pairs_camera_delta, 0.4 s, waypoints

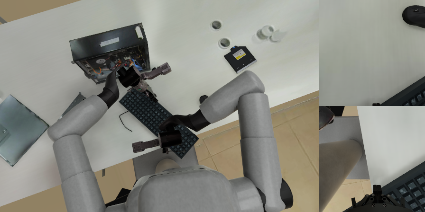R 14 196 960, -11 28 95, -19 -95 26, 0. L -27 -54 1003, 39 26 88, 43 80 -42, 0. Camera 1006, 0 -21 -98

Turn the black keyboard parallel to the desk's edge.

R: position x=+8 y=+6 z=-2 rotation rx=-0.6 ry=-0.6 rz=-2.7 | L: position x=-24 y=+17 z=-1 rotation rx=-1.7 ry=-1.1 rz=-1.5
